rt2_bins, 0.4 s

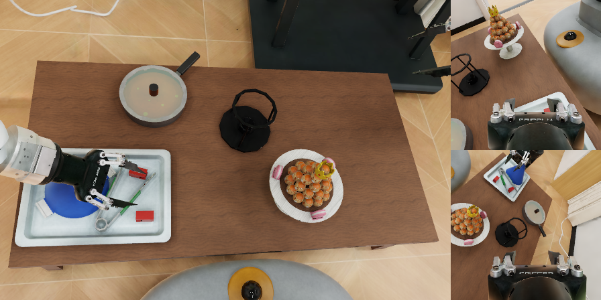R 538 -265 603, 26 66 -70, 75 32 58, 59. L 392 222 360, -4 -75 -66, -92 29 -27, 60. Camera 158 198 1068, 39 -20 -90, -10 -98 18

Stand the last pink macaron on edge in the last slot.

0 127 129 126 128 130 128 103 128 128 128 128 128 128 104
